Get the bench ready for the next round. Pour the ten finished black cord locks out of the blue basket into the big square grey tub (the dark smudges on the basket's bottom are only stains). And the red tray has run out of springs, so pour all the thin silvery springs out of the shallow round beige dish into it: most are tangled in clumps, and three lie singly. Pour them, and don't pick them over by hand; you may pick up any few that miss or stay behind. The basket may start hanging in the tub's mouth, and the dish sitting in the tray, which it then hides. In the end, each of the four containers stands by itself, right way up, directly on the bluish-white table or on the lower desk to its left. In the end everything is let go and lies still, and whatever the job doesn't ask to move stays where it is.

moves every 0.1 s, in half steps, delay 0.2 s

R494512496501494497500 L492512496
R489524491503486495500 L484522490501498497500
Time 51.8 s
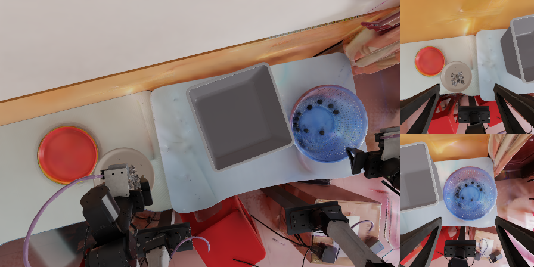C585 R633689245494590544599499515090 L466689221495590542599499514090

R472556479509468489487 L462550481504498492492
R458572474518452484487 L448564477511498490492
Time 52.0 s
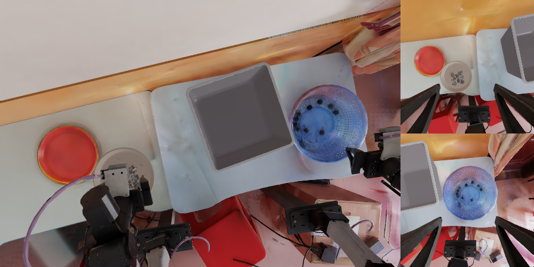C585 R633690245494590543599499516090 L466691220495591541599499515090

R448588470522440478483 L442576477515502489489
R445586480528432476490 L441576485519506488492
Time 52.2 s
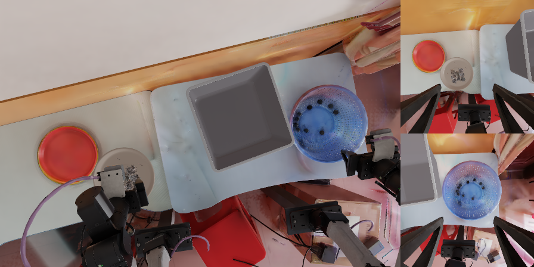C585 R631697242493591541597498523081 L462697217496592538598497519084

R446588488532430475485 L438576491524508488489
R447588492532430475489 L436576491524510490493
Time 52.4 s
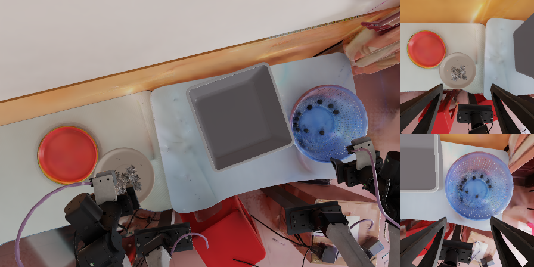C585 R626706237490590542592493538071 L457705212498593537597492524077

R452574494533436479487 L435582494524510490490
R456560500532442481492 L433584494522512491493
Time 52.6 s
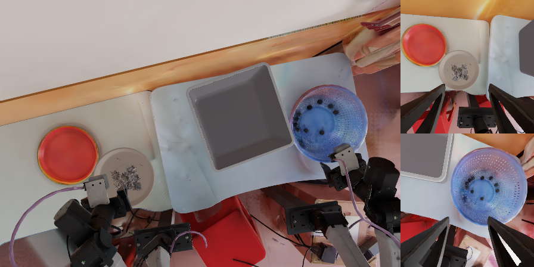C585 R622716233487589543583487553062 L451713208501592539596487526071

R467536509527458485494 L432586492522510491490
R475518512522468489500 L430584491523510493493
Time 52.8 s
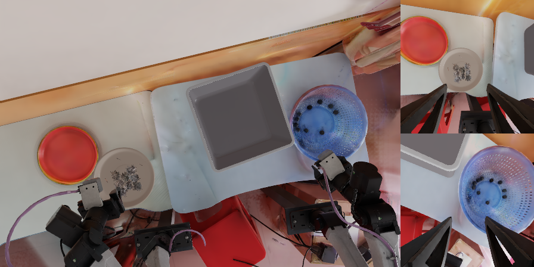C585 R618724231484588545573480566054 L446721205505591541594482527064

R487500517517482494500 L429586489523508493490
R494494513514490498500 L429586487523508493493
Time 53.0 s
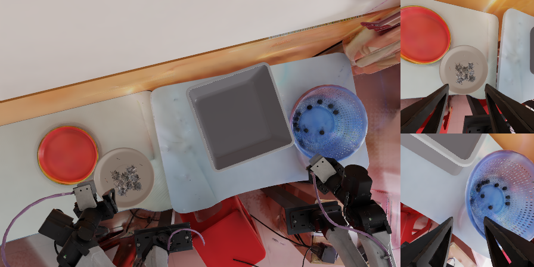C585 R616729230481586547564475572051 L440729203509590543593477528058

R495490510510494499500 L428588485523508493490
R496492506506496500500 L429588483522506491493
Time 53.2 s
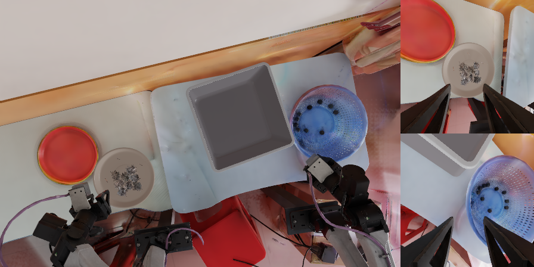C585 R615730231481585549561471574051 L435737200512588545592473529052

R497494505 L437574487521506493492
R497494503 L437558493520506498495
